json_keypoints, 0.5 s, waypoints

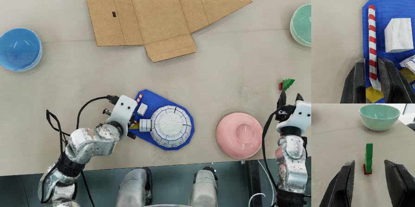R 314 -364 77, 92 -28 -27, -29 -96 0, 35. L 296 77 16, 53 -31 -79, -51 -86 0, 15. Camera 140 12 826, 22 -1 -98, -5 -100 0
{"right": {"points": [203.4, -330.0, 109.8, 321.9, -337.0, 77.1, 305.9, -390.0, 77.3]}, "left": {"points": [232.9, 114.7, 111.0, 286.9, 62.1, 15.9, 304.9, 92.7, 15.9]}}

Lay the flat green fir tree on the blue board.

{"right": {"points": [244.1, -357.6, 84.8, 362.9, -354.2, 53.2, 351.9, -407.5, 52.8]}, "left": {"points": [232.7, 114.0, 110.6, 286.8, 62.0, 15.4, 304.4, 91.9, 15.4]}}
